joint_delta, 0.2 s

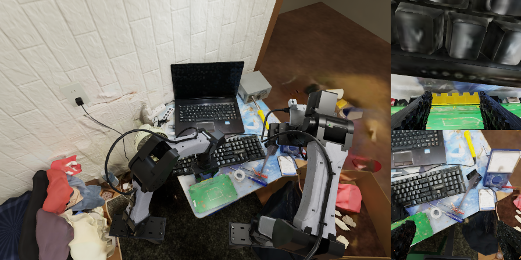R joints -13 76 98 -85 -7 -12, 267 -267 310, 46 3 -89, 2 -100 -3, 94. L joints -42 114 76 -58 15 -66, 214 -25 24, -26 -11 -96, 41 -91 0, 56. Camera -103 9 898, 54 3 -84, 6 -100 1

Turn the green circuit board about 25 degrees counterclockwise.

L499501499510490495495
